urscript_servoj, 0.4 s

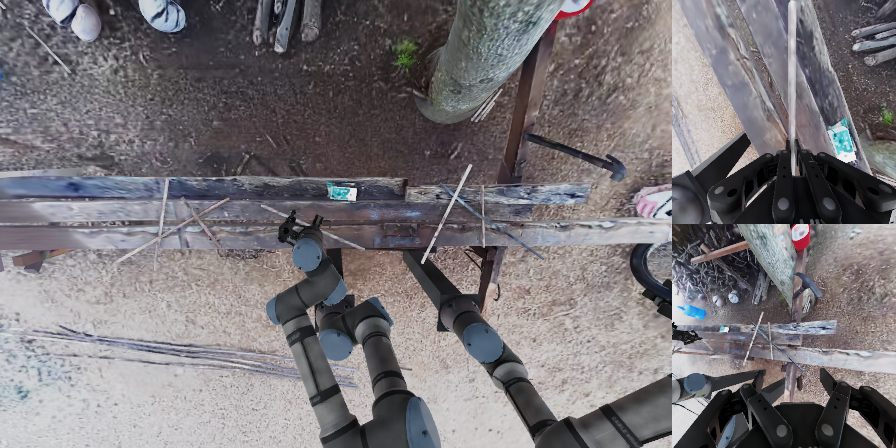R joints -138 -85 -87 -103 119 -53, 288 -575 400, 32 38 -87, 12 -93 -36, 88. L joints -59 -82 -134 -54 90 -35, 375 321 86, 0 0 -100, 91 -41 0, 10. Camera 618 251 1147, -21 -1 -98, -1 -100 1
servoj([-2.4076, -1.4877, -1.5106, -1.7954, 2.0802, -0.9277]) # right
rq_move(0) # right
servoj([-1.0254, -1.4322, -2.3397, -0.9467, 1.5681, -0.6039]) # left
rq_move(226) # left

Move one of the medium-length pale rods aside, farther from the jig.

servoj([-1.0147, -1.4375, -2.3336, -0.9466, 1.5683, -0.5688]) # left
rq_move(254) # left
